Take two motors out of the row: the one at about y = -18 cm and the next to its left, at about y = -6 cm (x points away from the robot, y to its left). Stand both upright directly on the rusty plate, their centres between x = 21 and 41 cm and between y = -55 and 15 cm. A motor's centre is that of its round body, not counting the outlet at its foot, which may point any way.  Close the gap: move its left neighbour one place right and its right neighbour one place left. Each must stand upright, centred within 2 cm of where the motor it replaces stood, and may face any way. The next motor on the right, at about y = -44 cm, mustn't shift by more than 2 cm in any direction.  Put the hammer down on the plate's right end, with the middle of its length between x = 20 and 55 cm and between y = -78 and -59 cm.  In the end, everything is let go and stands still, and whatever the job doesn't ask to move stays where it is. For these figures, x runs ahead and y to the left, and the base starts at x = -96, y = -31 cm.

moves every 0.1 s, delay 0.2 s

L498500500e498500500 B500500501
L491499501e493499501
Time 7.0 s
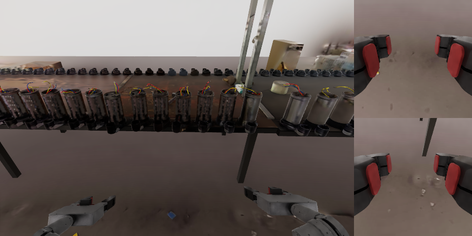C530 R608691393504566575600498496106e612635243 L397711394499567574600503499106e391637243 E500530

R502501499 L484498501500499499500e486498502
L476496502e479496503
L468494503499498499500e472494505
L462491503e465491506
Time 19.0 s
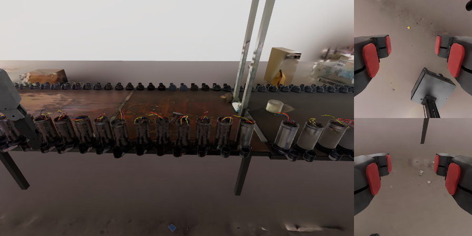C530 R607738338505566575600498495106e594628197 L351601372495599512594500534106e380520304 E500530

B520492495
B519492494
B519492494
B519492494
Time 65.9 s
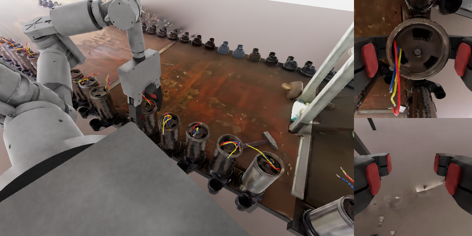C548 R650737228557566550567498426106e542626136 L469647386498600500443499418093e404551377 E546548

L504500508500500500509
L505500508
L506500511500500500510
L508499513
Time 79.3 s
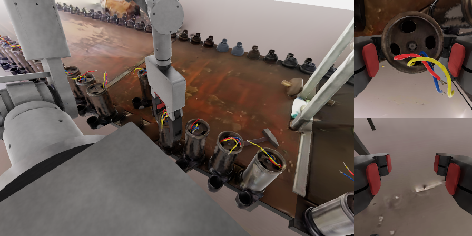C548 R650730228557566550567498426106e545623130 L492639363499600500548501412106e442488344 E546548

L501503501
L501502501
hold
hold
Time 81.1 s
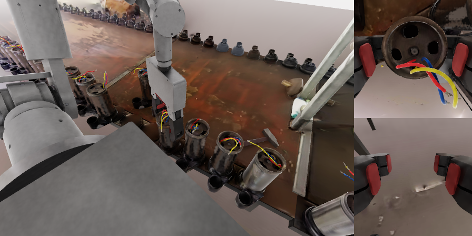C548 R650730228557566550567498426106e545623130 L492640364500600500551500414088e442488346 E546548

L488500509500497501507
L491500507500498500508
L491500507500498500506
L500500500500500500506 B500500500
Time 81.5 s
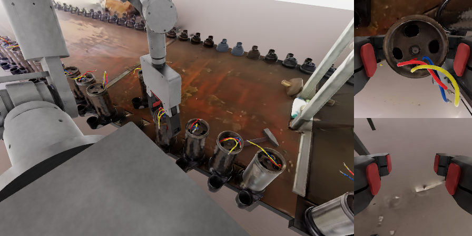C548 R650730228557566550567498426106e545623130 L488640367500600500554500416089e438488347 E546548

L500500500500500500508
L497501502
L498500502500500500510
hold
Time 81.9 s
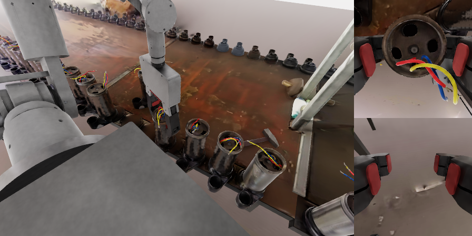C548 R650730228557566550567498426106e545623130 L487640368500600500555500416090e438488347 E546548

L500500499500500500508
L500501499500500500510
hold
L499500500500500500510
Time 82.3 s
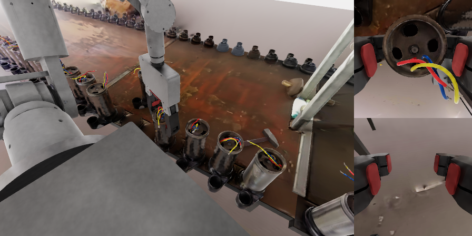C548 R650730228557566550567498426106e545623130 L487640368500600500555500416088e437488347 E546548

hold
L499500500500500500507
L500500500500500500510
hold
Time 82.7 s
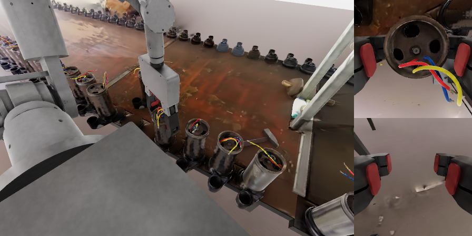C548 R650730228557566550567498426106e545623130 L487640368500600500555500416091e437488347 E546548

L499501499500500500510
L499500500
L500500500500500500508
L500500499500500500506
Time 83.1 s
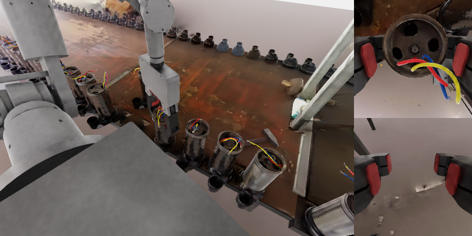C548 R650730228557566550567498426106e545623130 L487640368500600500554500416086e437488347 E546548

L499500500500500500506
L500500500500500500511
hold
L500501500500500501509
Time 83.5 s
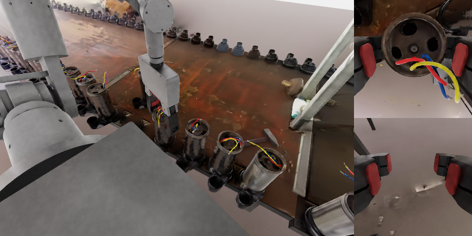C548 R650730228557566550567498426106e545623130 L487640368500600500554500416089e437488347 E546548

L500500500500500500505
L499500500499500500507
L500500500500500500509
hold
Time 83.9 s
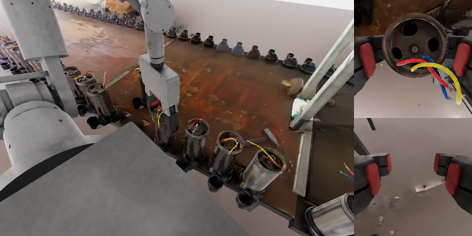C548 R650730228557566550567498426106e545623130 L487640368500600500554500416091e438488347 E546548

L500500500500499500511
hold
L499500499500500500507
L500500500500500500510
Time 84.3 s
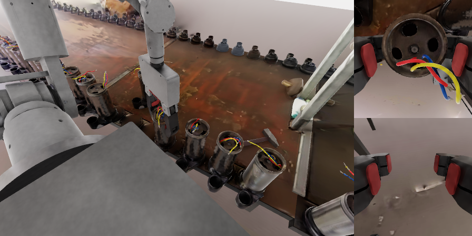C548 R650730228557566550567498426106e545623130 L486640368499600500555500416087e437488347 E546548

hold
L499501499500500500509
L500500500500500500507
L500500500500500500507
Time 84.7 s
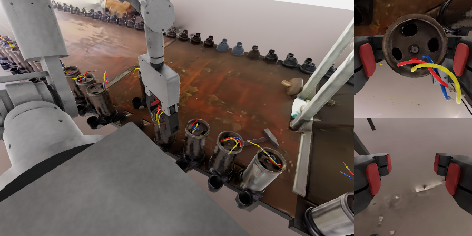C548 R650730228557566550567498426106e545623130 L487640368500600500555500416089e437488347 E546548

L499500500500500500508
L499500500500500500506
L500500500500500500506
L500501500500500500508
L496501505500500500509
L492500509500499500507
L490500511500498501505
L490500512500498501507
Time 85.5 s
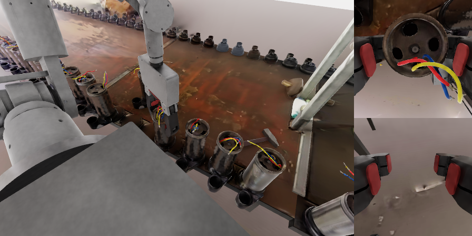C548 R650730228557566550567498426106e545623130 L486640369500600500555499417089e436489348 E546548

L491500512500498500506
L491500511500499500507
L493500508500499500507e500498498
L492500508500499500505e501498497
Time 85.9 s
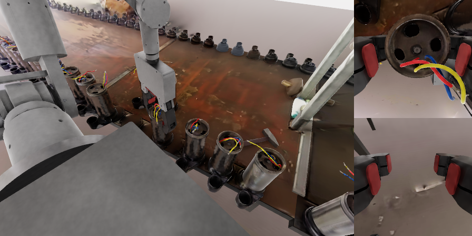C548 R650730228557566550567498426106e545623130 L482640374500600499558499419088e434489349 E546548

L490500508500499500506
L488500510500499500505
L488500510500499500508
L492500506500499500505
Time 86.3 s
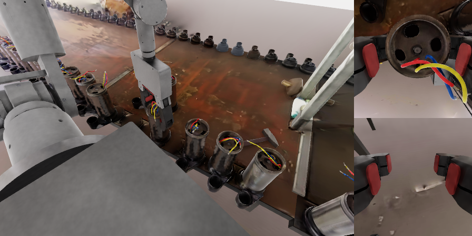C548 R650730228557566550567498426106e545623130 L479640377500600499560499420087e432489349 E546548

L492500505500500501506
L490500506500500501507e500498497
L489501506e499497496
L490500505500499500508
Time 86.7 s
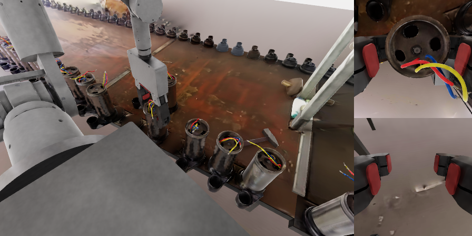C548 R650730228557566550567498426106e545623130 L476640380500600499560499420088e430489349 E546548

L491500505500499500505
L493500504500500500507
L494500503500501500506
L493501503500500500508e501497496
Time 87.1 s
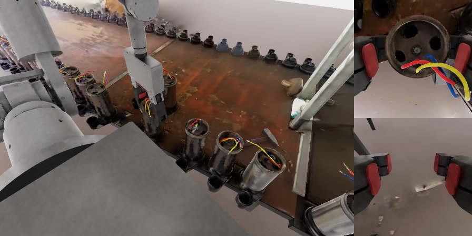C548 R650730228557566550567498426106e545623130 L472640382500600499561499421089e429489349 E546548

L493500503500500500508e502497495
L493500503500500500507
L494500503500500500507
L495500503500500500505
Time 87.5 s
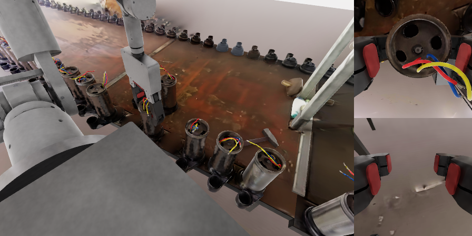C548 R650730228557566550567498426106e545623130 L470640383500600499561499421089e429488348 E546548

L495500502500501501509
L496500502e504497496
L496500501500500500509e504497495
L496500502
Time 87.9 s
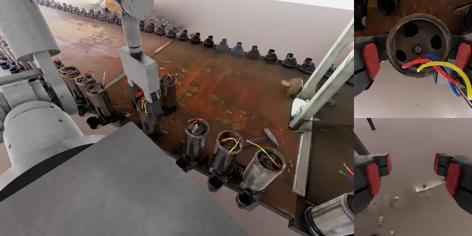C548 R650730228557566550567498426106e545623130 L468640384500600499561499421089e428488348 E546548

L496500502500500500508
L496500502
L497501501500501500509
Le505498497
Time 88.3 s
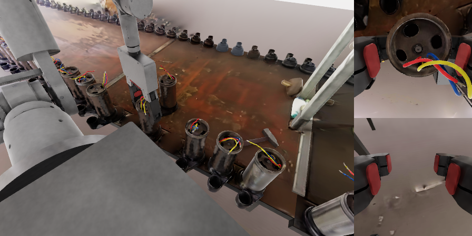C548 R650730228557566550567498426106e545623130 L467640385500600499562499421086e429488347 E546548

L499500500500500501508e506498496
L500500499500500501524
L501500499501500500527
L501500498501500500506
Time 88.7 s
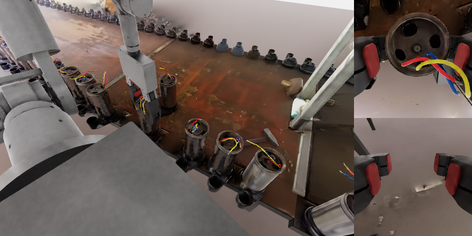C548 R650730228557566550567498426106e545623130 L466640385500600499561500421103e430487346 E546548

L501500498
L502500498
L502500497
L501501498
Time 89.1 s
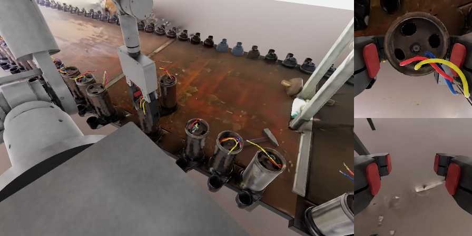C548 R650730228557566550567498426106e545623130 L467640384500600500561500421106e430487346 E546548

hold
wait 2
L503497502e497502502
L510487507500502500500e493504505
L519474513502503499500e489506506
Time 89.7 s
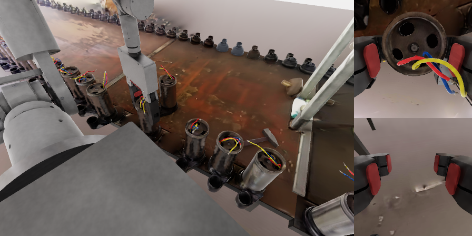C548 R650730228557566550567498426106e545623130 L467640384500600500561500421106e429487346 E546548

L525462517503503499500e485508508
L527453520504501498500e483510510
L526449520505500497500e481511510
L519451516504498497500e483511510
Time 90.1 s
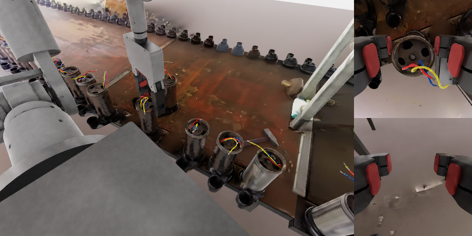C548 R650730228557566550567498426106e545623130 L477625391502600504558503419106e425490349 E546548

L512459512503497497500e486510508
L505475507502498498500e491506505
L501490503e496503502
hold
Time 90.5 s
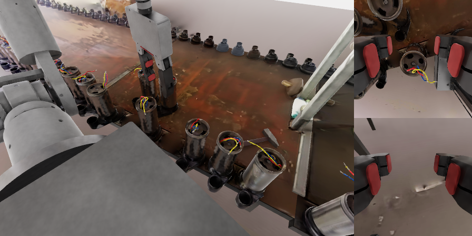C548 R650730228557566550567498426106e545623130 L483608396505599510561505421106e419493352 E546548

hold
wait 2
L497499502500499500500e498500499
L487496509501496500500e494498496
L472493517502492501500e489497493
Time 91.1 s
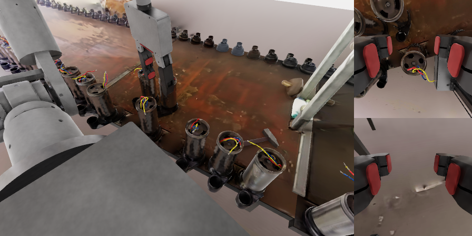C548 R650730228557566550567498426106e545623130 L483608397505599510561504421106e418493352 E546548

L459489523502489501500e484496489
L448487525502486501500e480496487
L438487523502484501500e476497485
L432489517500482500500e473498484
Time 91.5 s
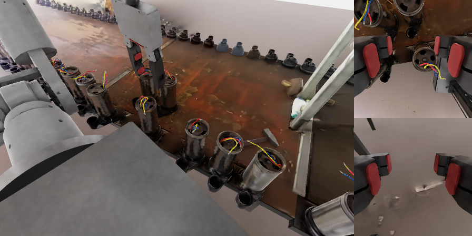C548 R650730228557566550567498426106e545623130 L467604405502599513573507432106e412492348 E546548

L428493510499482500500e472500484
L428497502498482500500e471503483
L431502493496483499500e471505484
L436507487495484498500e472507486
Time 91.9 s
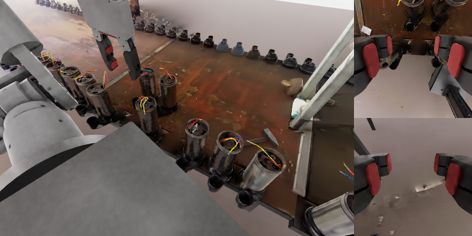C548 R650730228557566550567498426106e545623130 L437601410498599512588507453106e401492342 E546548

L445511482495486498500e474508487
L455512480495488498500e477508489
L465512481495491498500e482508492
L475510485496494499500e487507495
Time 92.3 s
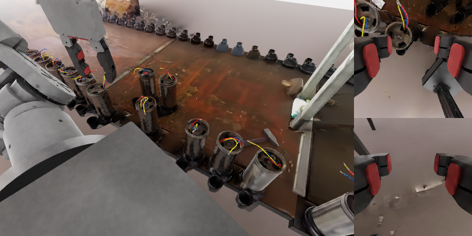C548 R650730228557566550567498426106e545623130 L414605403498600504596502472106e391495337 E546548

L486506491498496499500e492504497
L495502496e497502499
hold
hold
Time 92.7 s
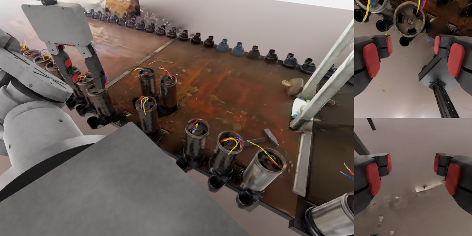C548 R650730228557566550567498426106e545623130 L406608398500600500598500478106e386497335 E546548

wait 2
L499506502
L498512503500499500500
L498514503499498501500
L498514503499497500500
